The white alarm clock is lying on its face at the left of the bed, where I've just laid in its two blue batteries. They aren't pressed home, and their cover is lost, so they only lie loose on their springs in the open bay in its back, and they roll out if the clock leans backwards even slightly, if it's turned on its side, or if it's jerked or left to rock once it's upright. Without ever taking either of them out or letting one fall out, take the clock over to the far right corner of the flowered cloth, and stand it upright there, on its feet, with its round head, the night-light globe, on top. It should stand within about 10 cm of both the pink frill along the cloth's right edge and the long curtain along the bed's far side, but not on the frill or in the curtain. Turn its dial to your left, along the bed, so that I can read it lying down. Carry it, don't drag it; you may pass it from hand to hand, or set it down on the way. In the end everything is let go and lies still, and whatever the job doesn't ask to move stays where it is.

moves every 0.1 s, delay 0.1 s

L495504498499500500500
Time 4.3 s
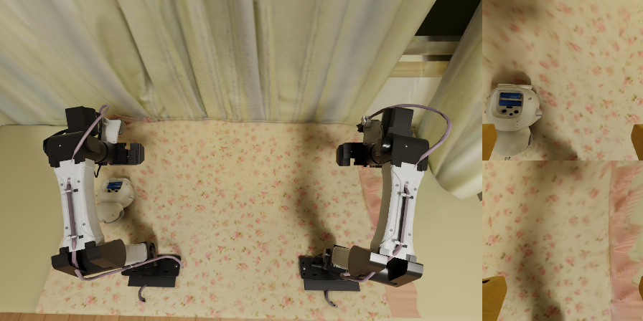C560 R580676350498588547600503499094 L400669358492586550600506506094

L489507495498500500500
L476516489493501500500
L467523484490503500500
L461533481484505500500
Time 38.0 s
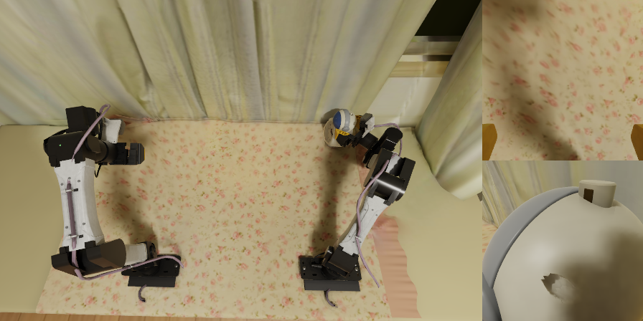C560 R591716420429502570570502571089 L400669358491586550600506506094

R501511502498500501490
R501513501
R501516501
R500500500500500500490
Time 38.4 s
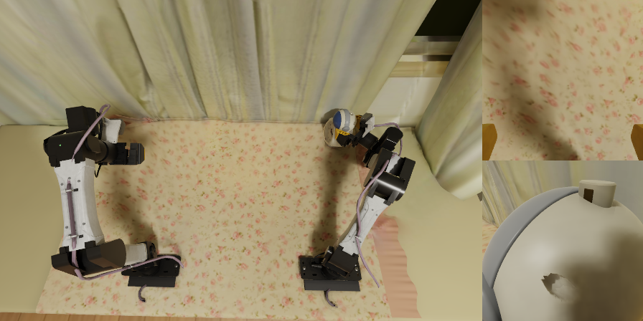C560 R591716420428502570570502572089 L400669358491586550600506506094

hold
hold
hold
R500501500500500500507
hold
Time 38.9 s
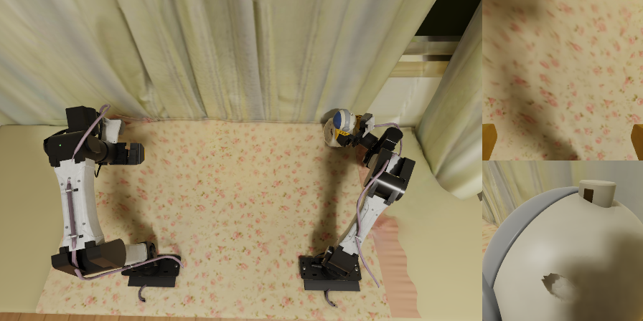C560 R591716420428502569569502572089 L400669358491586550600506506094

R500501500500500500509
hold
R501501500500500500514
hold
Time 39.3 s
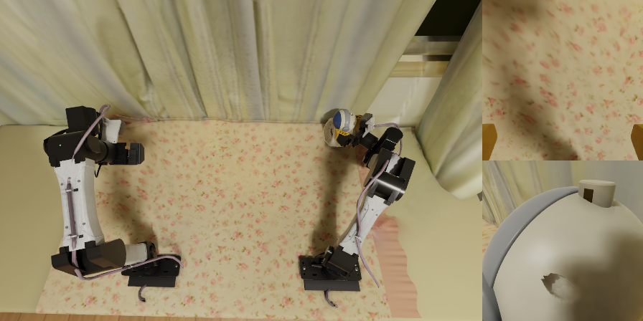C560 R591716420428502569569502572091 L400669358491586550600506506094

hold
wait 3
R501501499
R502501499
R502501498
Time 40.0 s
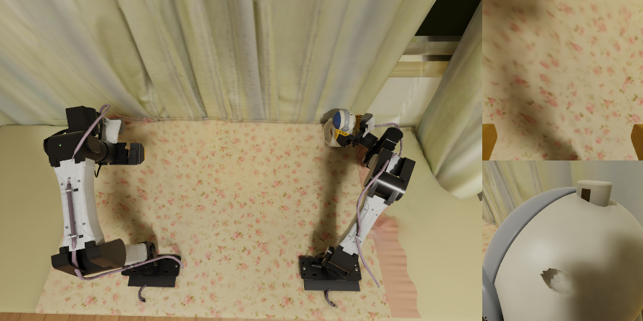C560 R591716420428502570570502572093 L400669358491586550600506506094

R502500497
R503500495500498500500
R505500493
R508500489500497500500
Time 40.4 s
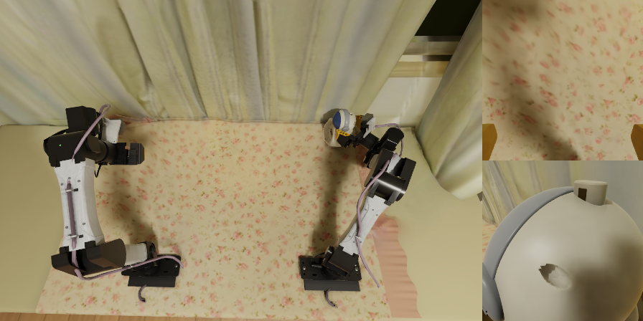C560 R592716420428502570570502572093 L400669358491586550600506506094

R509500487500496500500
R512500483500495500500
R513499480501494500500
R517498480501496500500
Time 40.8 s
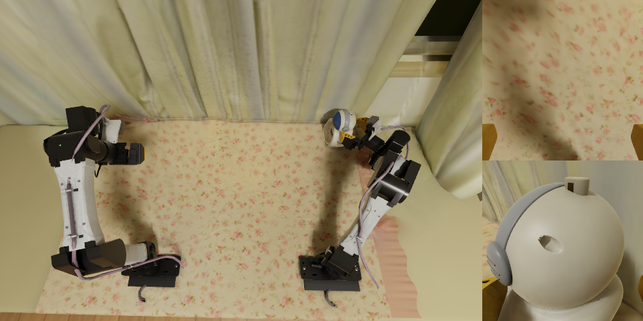C560 R597717416427502569569503573093 L400669358491586550600506506094

R519498482
R513499487500498500500
R511498490501499500500
R510497492502500499500
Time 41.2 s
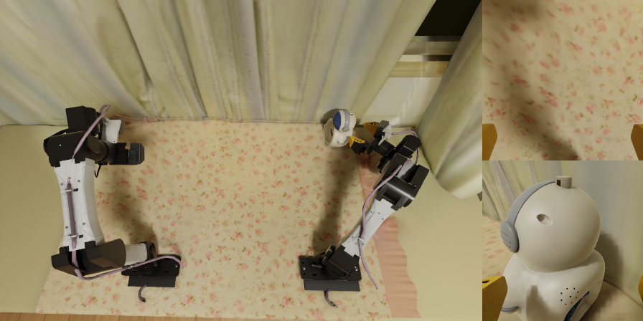C560 R604717411428501569569503572093 L400669358491586550600506506094

R511498492500501500500
R510500493
R506499495
R504497496501499499500
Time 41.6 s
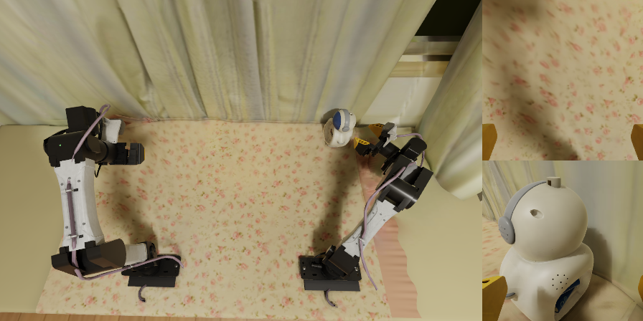C560 R609717410430501572572504570093 L400669358491586550600506506094

R504497496502500499500
R506496495
R507498495
R505501496498500502500
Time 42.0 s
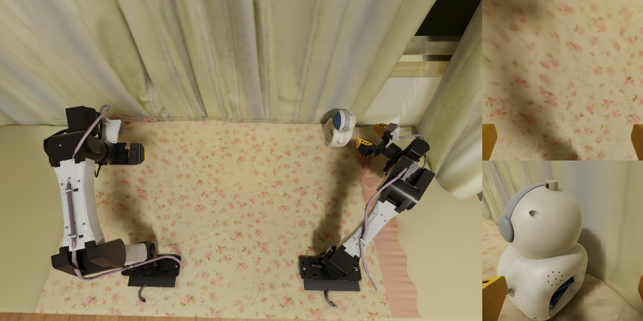C560 R611716409431501573573501569093 L400669358491586550600506506094

R501501497
R498500498
R498500499
R498500499
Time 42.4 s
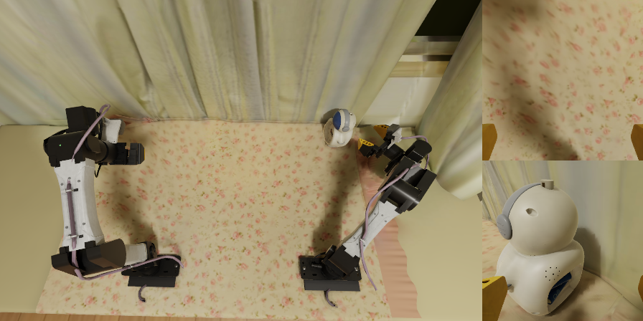C560 R612716408432501573573501568093 L400669358491586550600506506094

R498500499
R498500499
R498500499
R498499499
R498499499
R498499499
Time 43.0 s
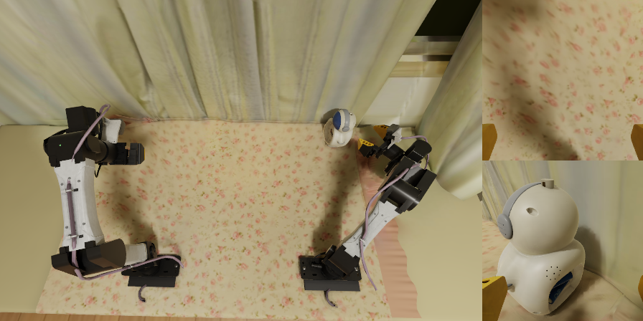C560 R612716408432501573573502568093 L400669358491586550600506506094

R498499499
hold
hold
hold
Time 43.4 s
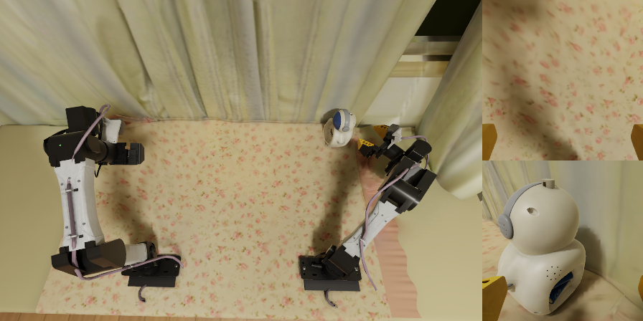C560 R612716408431501573573502568093 L400669358491586550600506506094

hold
hold
hold
hold
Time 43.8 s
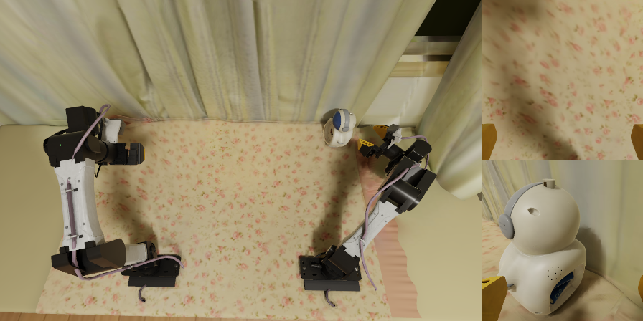C560 R612716408431501573573503569093 L400669358491586550600506506094

hold
hold
hold
hold
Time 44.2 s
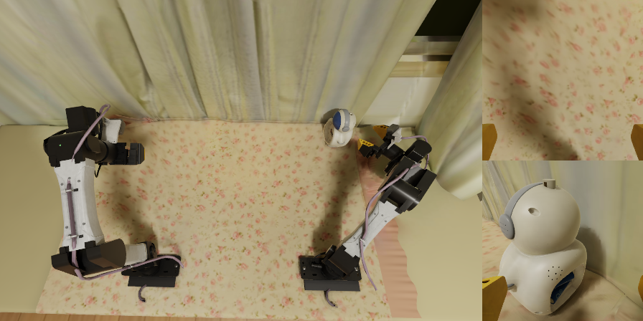C560 R611716408431501572572503569093 L400669358491586550600506506094

done
